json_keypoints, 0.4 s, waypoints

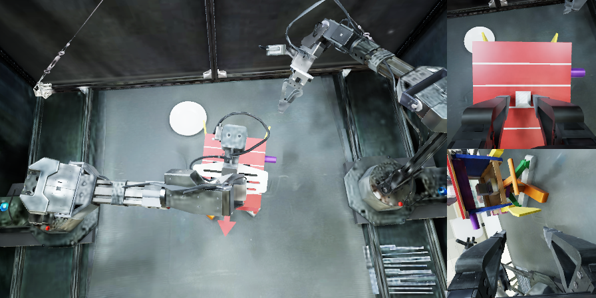R 210 -175 203, -62 54 -57, 53 -24 -81, 51. L 31 -27 257, 49 -11 -87, -17 -98 2, 29. Camera -160 -4 981, 32 -1 -95, -7 -100 -1
{"right": {"points": [283.8, -240.3, 270.9, 190.5, -166.8, 231.4, 228.6, -184.2, 173.6]}, "left": {"points": [-27.2, -13.7, 360.8, 27.0, -50.9, 257.4, 35.5, -2.5, 256.2]}}

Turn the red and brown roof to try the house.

{"right": {"points": [286.3, -240.9, 276.8, 193.4, -166.4, 237.8, 232.8, -182.7, 179.6]}, "left": {"points": [-27.9, -13.2, 357.4, 25.1, -49.0, 252.9, 33.8, -0.6, 252.4]}}
